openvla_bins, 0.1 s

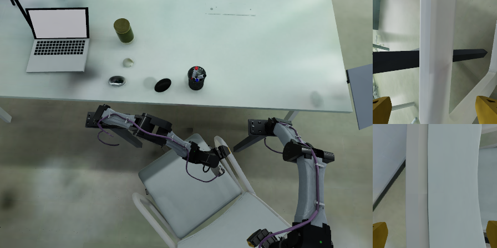R 247 442 707, -32 61 73, -56 -74 37, 85. L 188 165 1105, 77 5 64, -56 53 64, 73. Camera 1028, 0 -26 -97

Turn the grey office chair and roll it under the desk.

128 129 129 128 128 127 229 128 128 128 128 128 128 201
